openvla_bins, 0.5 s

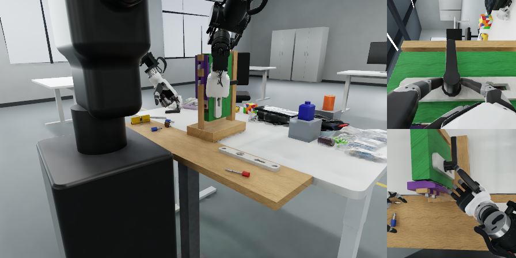R 121 -177 970, 21 -28 94, 1 96 28, 23, tips -3 114 203, -4 158 209, -13 120 143, -34 125 145, -52 130 146. L -108 -94 1062, 11 85 -52, 77 26 58, 94, tips 10 77 206, 12 191 214, 20 120 144, 41 126 145, 59 131 145. Camera 348, -1 -95 -30

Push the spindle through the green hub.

127 128 126 127 126 128 94 128 124 129 128 132 129 128 128 128 128 128 128 128 128 128 128 128 128 128 128 128 235 128 128 128 128 128 128 128 128 128 128 128 128 128 128 128
